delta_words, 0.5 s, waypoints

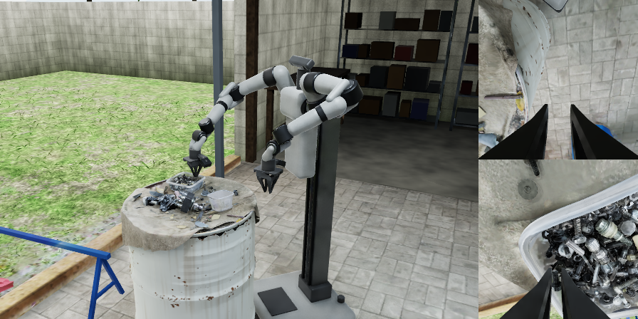R -211 769 1895, -1 100 3, -76 1 -65, 9. L 115 692 1542, 0 100 -1, 83 -1 -56, 21. Camera 823, 0 34 94, 100 0 0

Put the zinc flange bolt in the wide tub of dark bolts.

R left 4 down 2 near 7 tipnear 1 cw 2 close 9 L right 0 tipaway 0 close 1
